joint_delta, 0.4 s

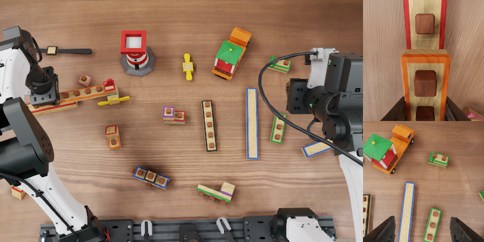R joints 0 65 70 -55 0 0, 305 -254 264, 64 -1 -77, -2 -100 0, 48. L joints 18 121 95 -64 1 -82, 380 374 62, -1 -1 -100, 98 18 -1, 31. Camera 27 25 885, 31 -2 -95, -3 -100 1

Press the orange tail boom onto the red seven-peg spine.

R500500500500500500501 L502499496503500499469
